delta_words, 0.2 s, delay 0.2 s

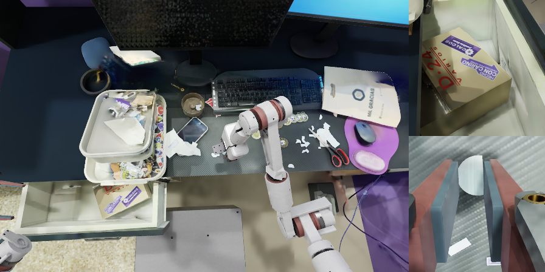R 98 669 117, 1 100 -1, -27 1 96, 14. L -500 586 -40, 91 39 -12, -13 1 -99, 78. Camera 704, 3 97 25, 100 -3 0

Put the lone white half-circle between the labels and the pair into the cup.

R left 5 up 2 away 7 cw 3 close 1 L right 0 tipaway 0 close 1
